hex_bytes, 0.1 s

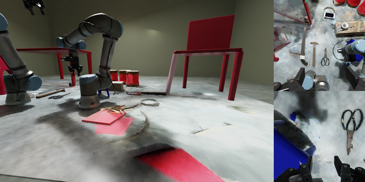R -591 105 1178, -1 100 0, -99 -1 14, 52. L -813 -395 1104, 5 93 37, 99 0 -11, 88. Camera 312, 0 21 98, 100 -1 0

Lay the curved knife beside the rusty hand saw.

7DB7F280480380081D67C800800800800800800000
